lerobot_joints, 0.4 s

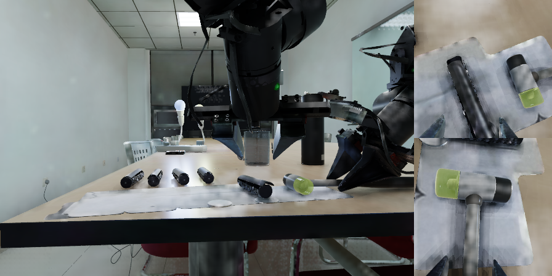R joints -6 121 84 -53 -44 -108, 394 -222 20, 4 70 -71, 98 12 18, 32. L joints -59 118 85 -22 -32 -36, 338 -78 67, 69 -14 -71, -20 -98 0, 40. Camera -46 -13 97, 100 2 -2, 2 -100 -1
{"right_j1.pos": -5.9, "right_j2.pos": 121.3, "right_j3.pos": 84.0, "right_j4.pos": -53.4, "right_j5.pos": -44.3, "right_j6.pos": -108.2, "right_grip.pos": 36, "left_j1.pos": -59.1, "left_j2.pos": 117.9, "left_j3.pos": 85.0, "left_j4.pos": -21.6, "left_j5.pos": -31.7, "left_j6.pos": -36.5, "left_grip.pos": 45}

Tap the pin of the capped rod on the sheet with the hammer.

{"right_j1.pos": -6.1, "right_j2.pos": 121.5, "right_j3.pos": 84.1, "right_j4.pos": -54.0, "right_j5.pos": -44.8, "right_j6.pos": -108.4, "right_grip.pos": 0, "left_j1.pos": -59.1, "left_j2.pos": 117.9, "left_j3.pos": 85.0, "left_j4.pos": -21.6, "left_j5.pos": -31.7, "left_j6.pos": -36.5, "left_grip.pos": 45}
